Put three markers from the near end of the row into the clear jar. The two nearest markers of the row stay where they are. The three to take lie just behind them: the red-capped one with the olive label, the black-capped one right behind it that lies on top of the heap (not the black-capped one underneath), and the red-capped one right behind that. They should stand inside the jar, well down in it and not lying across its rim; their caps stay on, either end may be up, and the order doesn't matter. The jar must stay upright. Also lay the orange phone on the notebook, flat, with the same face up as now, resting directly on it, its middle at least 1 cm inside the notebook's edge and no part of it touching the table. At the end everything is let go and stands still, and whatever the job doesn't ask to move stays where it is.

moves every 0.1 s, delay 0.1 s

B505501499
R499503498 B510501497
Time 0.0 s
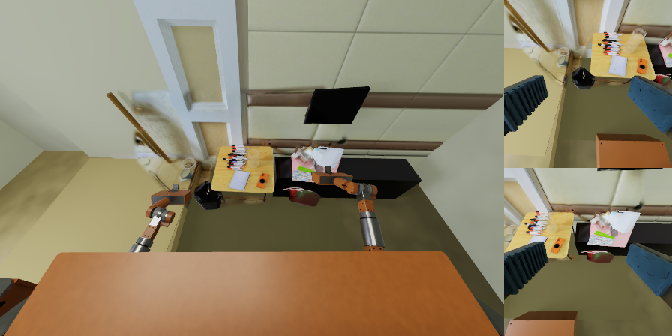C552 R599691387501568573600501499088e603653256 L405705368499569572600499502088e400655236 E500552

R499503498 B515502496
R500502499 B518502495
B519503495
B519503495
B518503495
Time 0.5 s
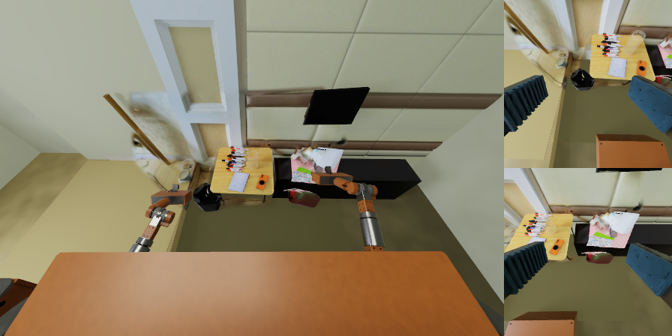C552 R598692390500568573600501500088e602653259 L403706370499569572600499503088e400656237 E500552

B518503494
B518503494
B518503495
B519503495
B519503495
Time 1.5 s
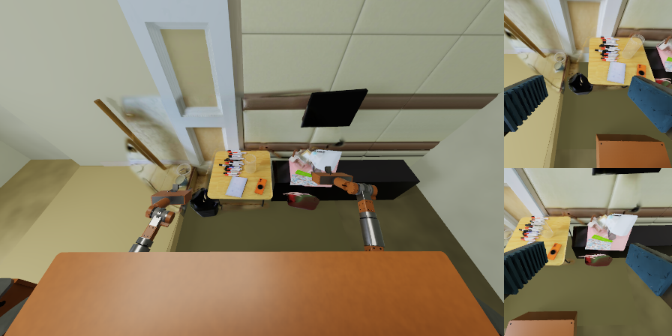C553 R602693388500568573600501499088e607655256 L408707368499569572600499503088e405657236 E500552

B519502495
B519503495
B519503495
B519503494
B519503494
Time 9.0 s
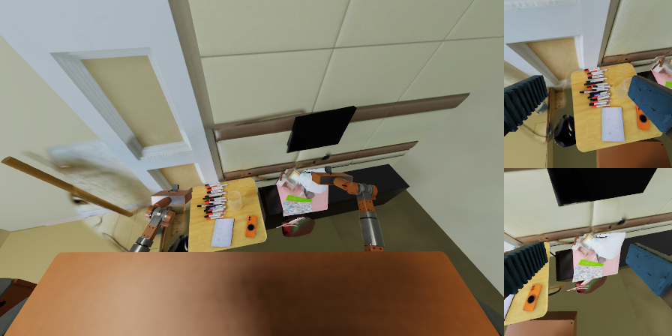C552 R597690389500568573600501499088e602651257 L403704369499569572600499503088e400654236 E500552

B519502495
B519502495
B519501495
B519501494
B519501494
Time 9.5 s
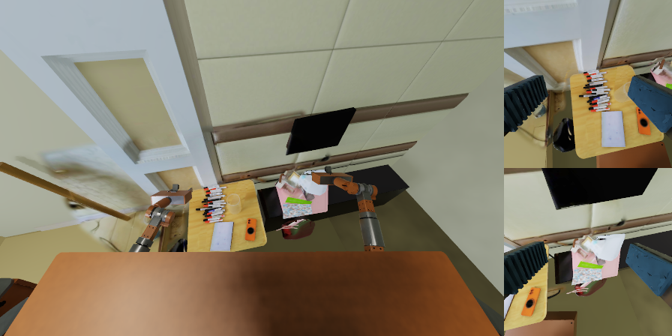C552 R599688386501568573600501498088e602650254 L404703368500569572600499501088e399653236 E500552

B519501494
B518501494
B518501495
B518502495
B519502495
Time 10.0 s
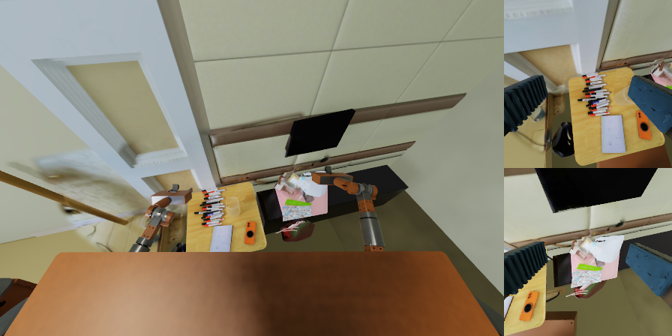C552 R595683387501568573600501498088e598645255 L400697369500569572600499502088e395647236 E500552

B519502495
B519501494
B519501494
B519501494
B519501495
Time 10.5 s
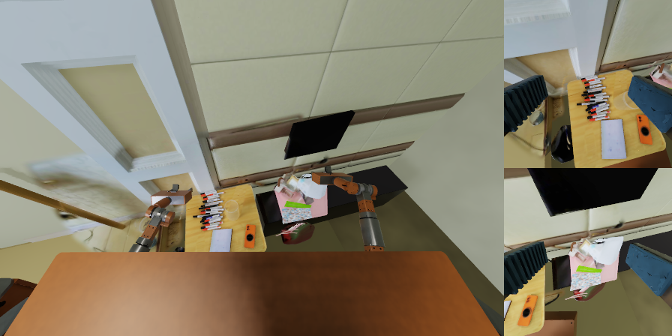C552 R600688389501568573600501498088e602650257 L405702372500569572600499501088e400652239 E500552

B519502495
B519502495
B519502495
B519501494
B519501494
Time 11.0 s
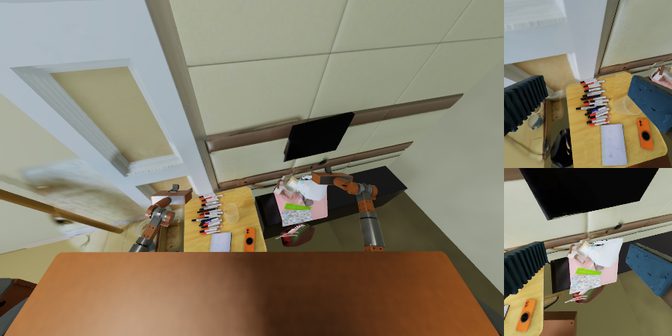C552 R595689388501568573600501498088e598651257 L400704371500569572600499501088e395654238 E500552

B519501494
B518501495
B513501496
B508500498
hold
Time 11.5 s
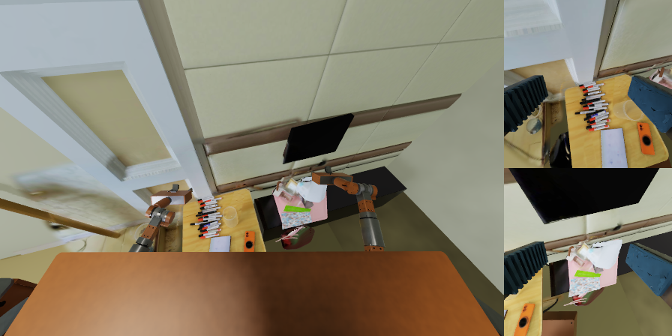C552 R601687386501568573600501499088e605649254 L406701367499569572600499502088e402651234 E500552

hold
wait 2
R500507500e500507500 L500507500e500507500
R500514500e500514500 L500514500e500514500
R500518500e500518500 L500518500e500518500
R500518500e500518500 L500518500e500518500
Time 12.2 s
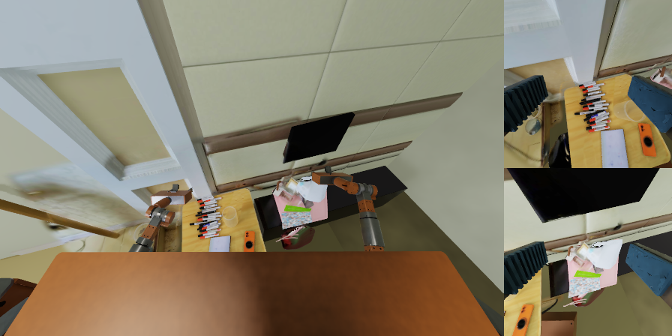C552 R598689384501568573600501498088e600651252 L403704367500569572600499501088e398654235 E500552

R500518500e500518500 L500518500e500518500
R500518500e500518500 L500518500e500518500
R500518500e500518500 L500518500e500518500
R500518500e500518500 L500518500e500518500
R500518500e500518500 L500518500e500518500
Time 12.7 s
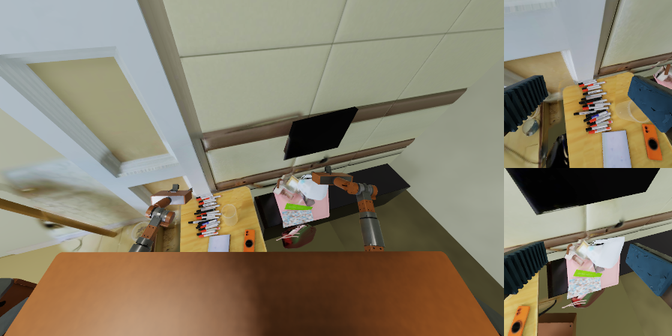C552 R602688383501568573600501499088e606650252 L408702365500569572600499502088e403652232 E500552

R500518500e500518500 L500518500e500518500
R500518500e500518500 L500518500e500518500
R500518500e500518500 L500518500e500518500
R500518500e500518500 L500518500e500518500
R500518500e500518500 L500518500e500518500
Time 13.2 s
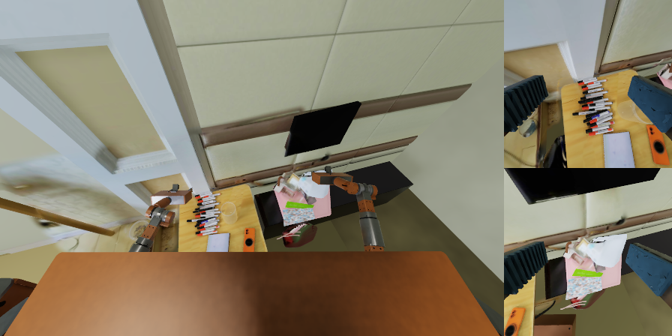C553 R596689381500568573600501500088e601651249 L401703359499569572600499503088e399653227 E500552

R499518500e500518500 L500518500e500518500
R500518500e500518500 L500518500e500518500
R500518500e500518500 L500518500e500518500
R500518500e500518500 L500518500e500518500
R500518500e500518500 L500518500e500518500
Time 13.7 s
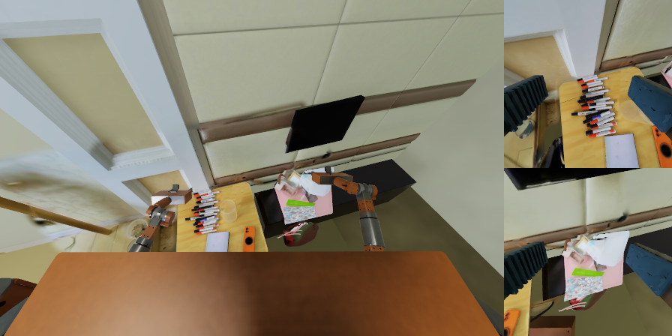C552 R596689388501568573600501499088e600651256 L401703369499569572600499502088e397653236 E500552

R500518500e500518500 L500518500e500518500
R500517500e500518500 L500518500e500518500
R500518500e500518500 L500518500e500518500
R500518500e500518500 L500518500e500518500
R500518500e500518500 L500518500e500518500
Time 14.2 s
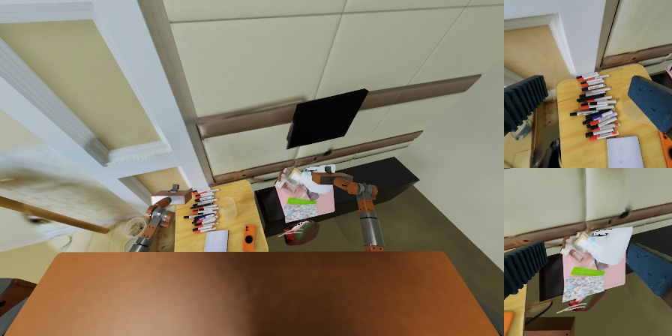C552 R601690386500568573600501499088e605651254 L406704366499569572600499502088e402654234 E500552

R500518500e500518500 L500517500e500518500
R500518500e500518500 L500518500e500517500
R500518500e500518500 L500518500e500518500
R500518500e500518500 L500518500e500518500
R501518500e500518500 L500518500e500518500
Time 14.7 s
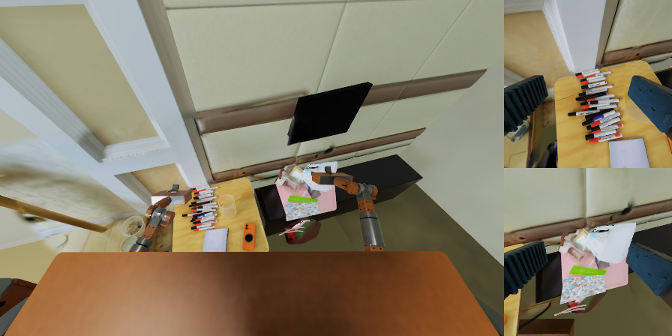C552 R600688388501568573600501499088e604650256 L405703369499569572600499502088e401653236 E500552

R500518500e500518500 L500518500e500518500
R500518500e500518500 L500518500e500518500
R500518500e500518500 L500518500e500518500
R500518500e500518500 L500518500e500517500
R500518500e500518500 L500518500e500517500
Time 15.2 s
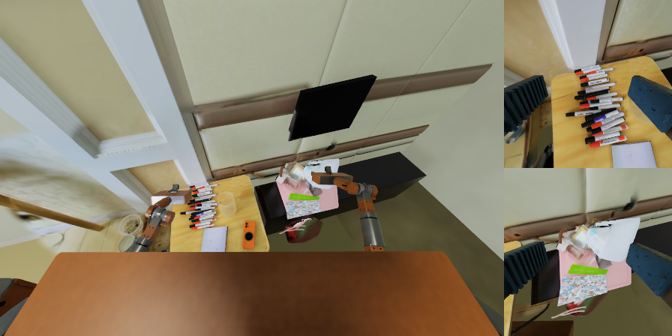C552 R602687384501568573600501499088e606649252 L407701365499569572600499502088e403651232 E500552

R500518500e500518500 L500518500e500518500
R500518500e500518500 L500518500e500518500
R500518500e500518500 L500518500e500518500
R500517500e500518500 L500518500e500518500
R500518500e500518500 L500518500e500518500
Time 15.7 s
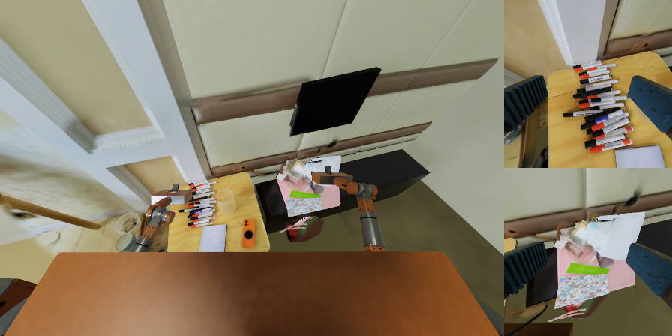C552 R597692386501568573600501499088e601654254 L403707367499569572600499502088e399656235 E500552

R500518500e500518500 L500517500e500518500
R500518500e500518500 L500518500e500518500
R500518500e500518500 L500518500e500518500
R500518500e500518500 L500518500e500518500
R500518500e500518500 L500518500e500518500
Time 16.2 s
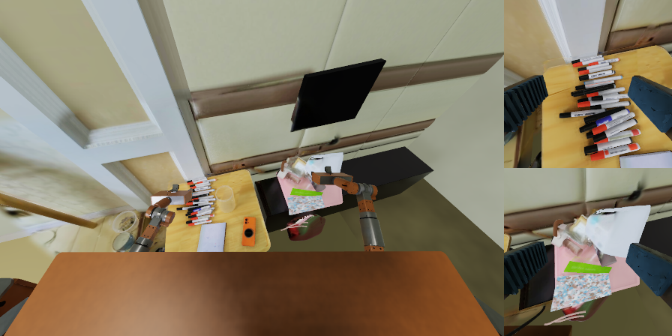C552 R601688388500568573600501499088e605650257 L407702369499569572600499502088e403652237 E500552

R500518500e500518500 L500518500e500518500
R500518500e500518500 L500518500e500518500
R500518500e500518500 L500518500e500518500
R500518500e500518500 L500518500e500518500
R500518500e500518500 L500518500e500518500
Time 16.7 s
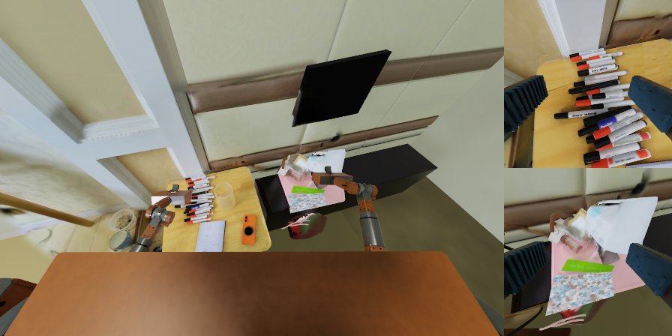C552 R598688387501568573600501498088e601649255 L403702369500569572600499501088e398652236 E500552

R500518500e500518500 L500518500e500517500
R500518500e500517500 L500518500e500517500
R500518500e500518500 L500518500e500518500
R500518500e500518500 L500518500e500518500
R500518500e500518500 L500518500e500518500
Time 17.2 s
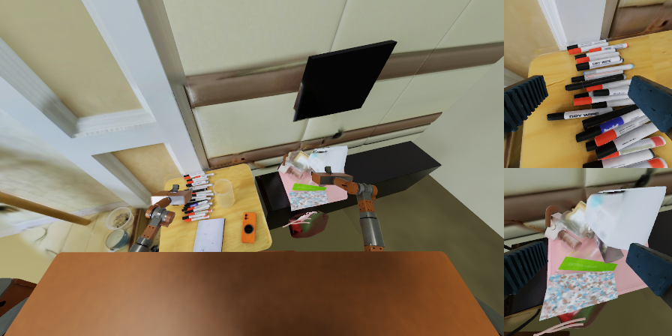C552 R601691388501568573600501498088e604653256 L406706369500569572600499502088e402655237 E500552

R500518500e500518500 L500518500e500518500
R500512500e500512500 L500512500e500512500
R500506500e500506500 L500506500e500506500
R500503500e500503500 L500502500e500503500
R500503500e500504500 L500502500e500504500
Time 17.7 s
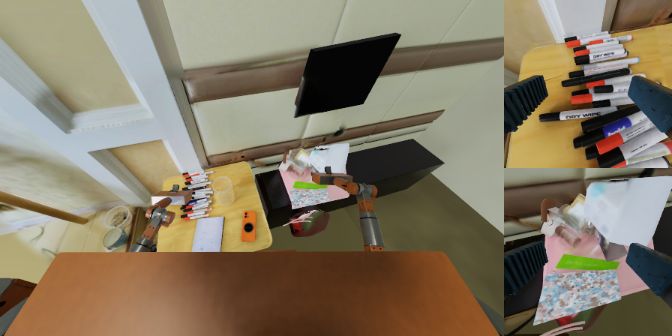C552 R600689386500568573600501499088e604650254 L405704365499569572600499502088e402653233 E500552

R500503499e500505500 L500503500e500505500
R500502500e500506500 L500503500e499506500
R500503500e500505500 L500503500e500505500
R500503500e500504500 L500503500e500504500
R500503500e500504500 L500503500e500505500
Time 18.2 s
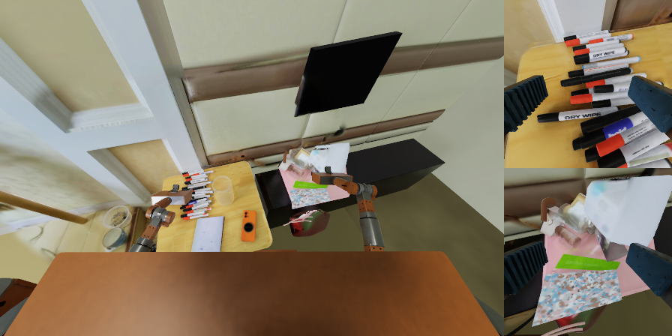C553 R597689385501568573600500498088e600651253 L402704367500569572600499501088e398653235 E500552

R500503500e501505500 L500503500e500506500
R500503500e501504500 L500503500e500505500
R500503500e500504500 L500503500e500504500
R500503500e500504500 L500503500e500504500
R500503500e500505500 L500503500e499505500
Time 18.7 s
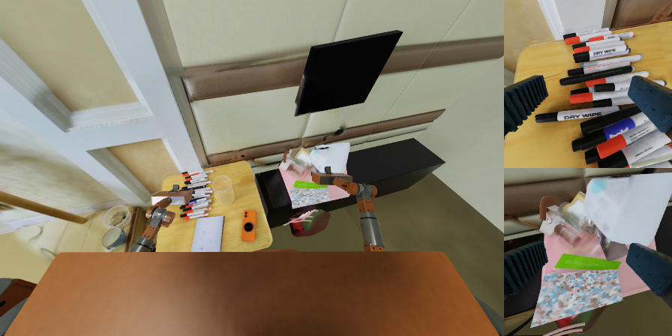C553 R597690385501568573600500498088e600651253 L402704367500569572600499501088e398653235 E500552

R500503500e500506501 L500502500e499506500
R500502500e500504500 Le500504500
Re500502500 Le500502500
Re500502500 Le500502500
Re500502500 Le500502500
Re500502500 Le500502500
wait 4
L500498496498507501500
L499495492495514502500
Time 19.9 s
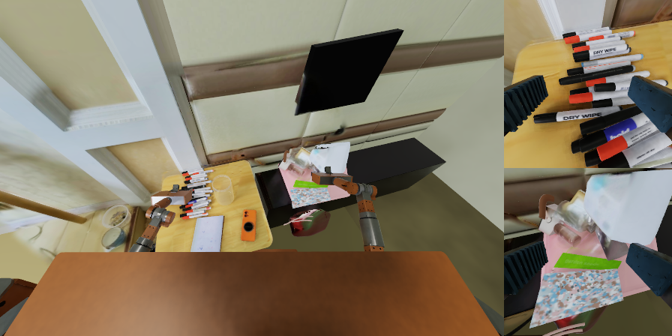C552 R598689380501568573600501498088e601650248 L404703361503570571600498497088e393652230 E500552

L495493491495517503500
L496493491495518503500
L496495491496517503500
L496495491497517502500
L496496489497518501500
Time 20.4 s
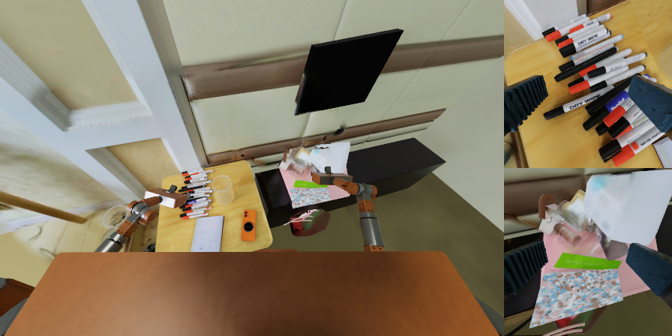C552 R598689380501568573600501499088e601650248 L403701355520576562595500469088e369645234 E500552

L495497489498518501500
L496499489499518500500
L497499489500517499500
L496501488501517499460
L496503488501517498460
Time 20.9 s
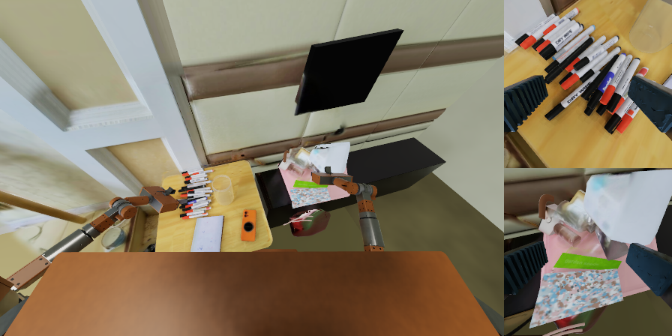C552 R598689380501568573600501499088e601650248 L404700349540576550579498439084e345629240 E500552

L495505488502517496460
L496505488504516495467
L496507489505515495480
L498509489505514493492
L499510490506513491500
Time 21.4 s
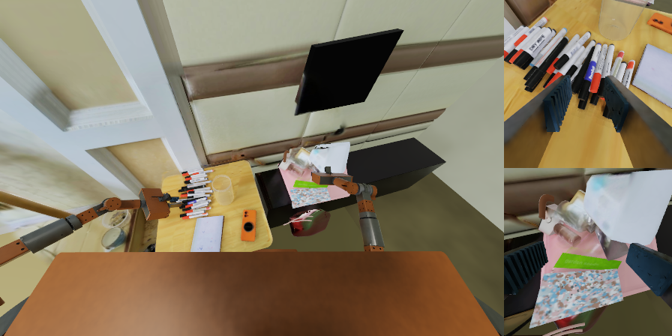C552 R598689380501568573600501499088e601650248 L403702342561568539556497418034e334617247 E500552

L501510490507512490500
L502510492506509490500
L501510494506507491500
L501507496504505494500
L501504498502503496500
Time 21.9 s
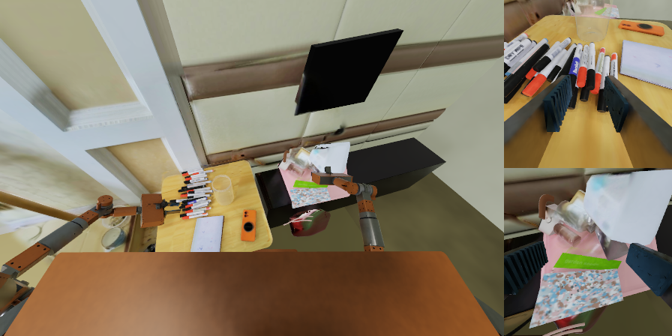C552 R598689380501568573600501499088e601650248 L403708337578553532539499408034e344627246 E500552

L501502499502502497500
L500502500
hold
hold
hold
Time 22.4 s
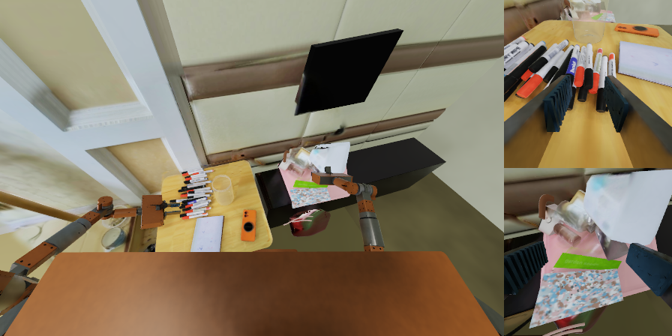C552 R598689380501568573600501499088e601650248 L403709336581550532537499407034e347629248 E500552

hold
L505506501500501500492
L508511503500501500492
L510511504500501500493
L511511503
L511507504
L510504504
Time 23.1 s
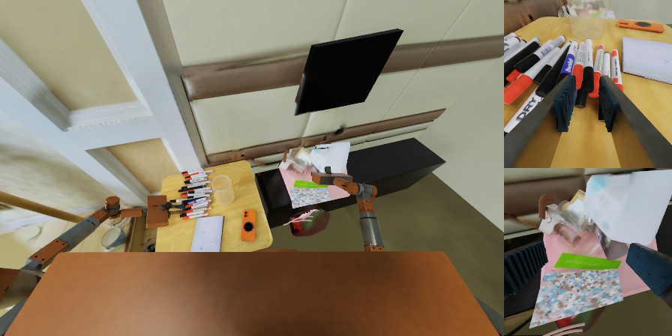C552 R598689380501568573600501499088e601650248 L407713338581550530535499406024e351632251 E500552

L508502503
L508502502
L506502502
L504501501
L502500501500500500492
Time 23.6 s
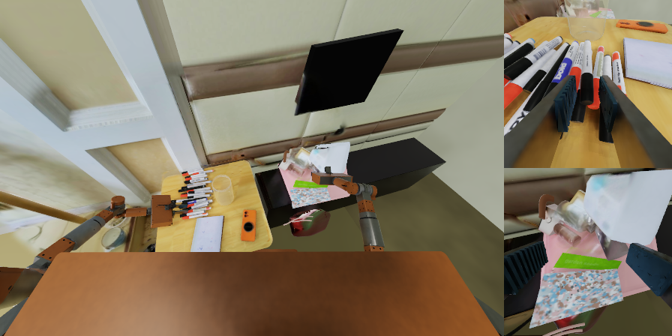C552 R598689380501568573600501499088e601650248 L411714339581550530535499406024e353633252 E500552

L500501500500500500492
L500501500500500500488
L500501500500500500489
L500500500500500500490
L500500500500500500494
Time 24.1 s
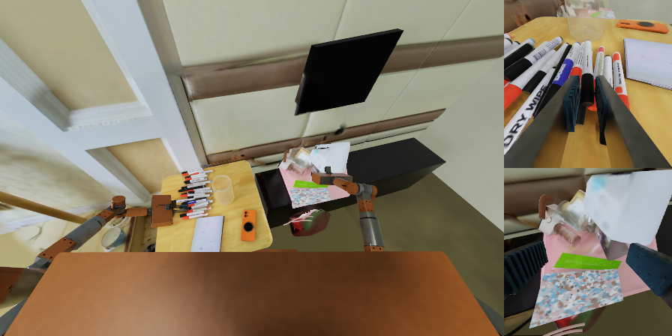C552 R598689380501568573600501499088e601650248 L411714339581550530535500406015e353633252 E500552

L500501499500500500494
L500488500500500500494
L500476500
L499470499499500502490
L499469498498500505490
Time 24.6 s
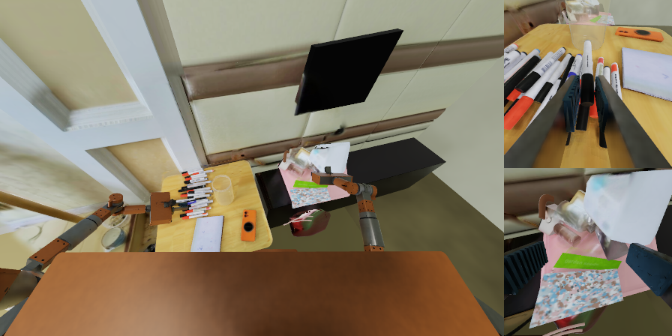C552 R598689380501568573600501499088e601650248 L412707340581550530535500406015e349630250 E500552

L499464498497500508490
L498459498496500510490
L498464498497501510490
L499470499498501508490
L499484500499500504490
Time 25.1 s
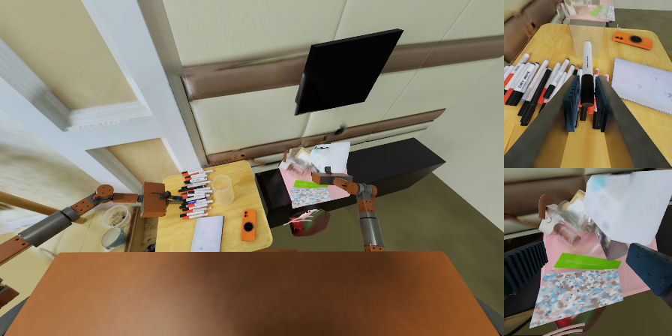C552 R598689380501568573600501499088e601650248 L412689339573563527536499407015e335617248 E500552

L499496500
hold
hold
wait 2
L503485502498501505490
L507469504496502510490
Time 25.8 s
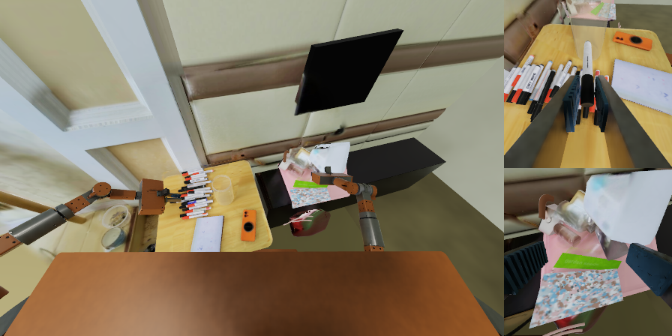C552 R598689380501568573600501499088e601650248 L412685339570566526535499406015e332613251 E500552

L509456507496503514490
L510450507496503516490
L513450510497502516490
L517453511496502516490
L523458512496502515490
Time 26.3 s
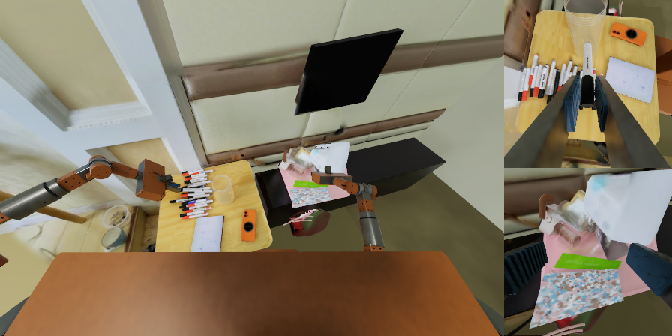C552 R598689380501568573600501499088e601650248 L417661341547587514532499405015e334602271 E500552

L527461515497502515490
L531468515496501516490
L534472516497500516490
L539477516497500515490
L541482516496500516490e574498550
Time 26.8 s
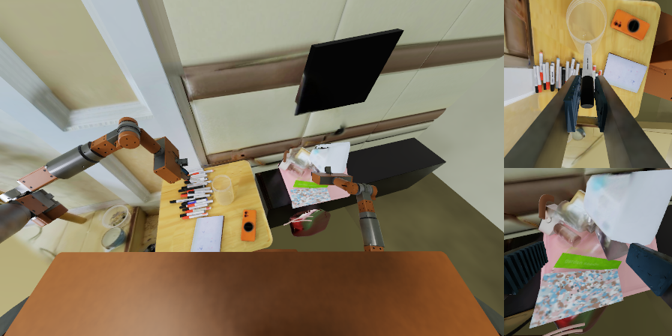C552 R598689380501568573600501498088e601650248 L430647347521597507532500405015e354598298 E500552

L541487516496500515490e579502541
L544490515497500513490
L533494510498500510490
L523495507498500507490e547504510
L513498505499499505490e536512502
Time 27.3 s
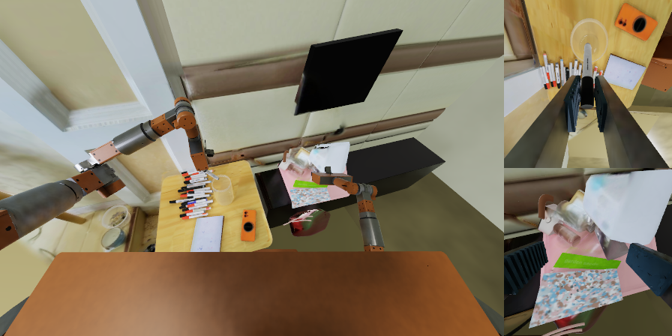C552 R598689380501568573600501498088e601650248 L447641356494600502533503406014e388595316 E500552

L513500501499500502490
L507499501
L504499501499500501490e514508498
L502500501e511508498
L503501499
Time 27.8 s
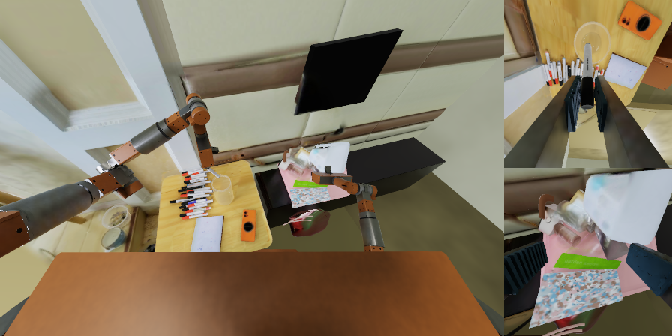C552 R598689380501568573600501498088e601650248 L451641356492600500533503406014e398598317 E500552

hold
hold
L504516502500500503490
L508532504500499506490
L511545505500499508490
L513552506500500509490e537527487
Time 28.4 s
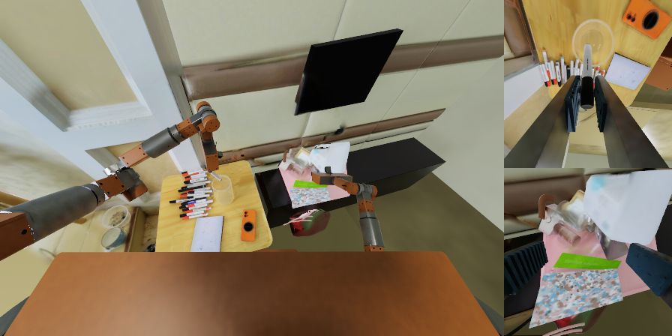C552 R598689380501568573600501498088e601650248 L453650358486599500534505406014e403601316 E500552

L511553504500500507490e537531482
L512553499499499504490
L506549499
L501544499e515522483
L500533499e514521483
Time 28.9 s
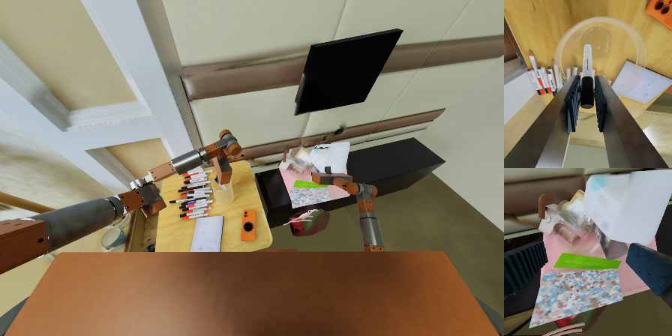C552 R598689380501568573600501498088e601650248 L458676360477597501534509406014e416611309 E500552

L502525496
L501515498
L500509499
L500506500500501500514e508508493
L500504500500501500506e509508492
